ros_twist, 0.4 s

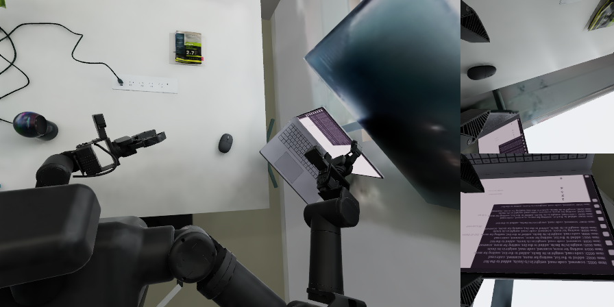R 248 -806 319, 61 -62 -50, 33 -37 87, 99. L 315 -134 177, 42 -85 -31, -27 -44 85, 86. Camera 148 -199 994, 11 -24 -97, -3 -97 23

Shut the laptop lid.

right_twist: {linear: {x: -0.151, y: 0.158, z: -0.113}, angular: {x: 0.08, y: 0.08, z: 0.00}}
right_gripper: {position: 0.096}
left_twist: {linear: {x: -0.123, y: -0.244, z: -0.030}, angular: {x: -0.60, y: 0.49, z: -0.40}}
left_gripper: {position: 0.078}
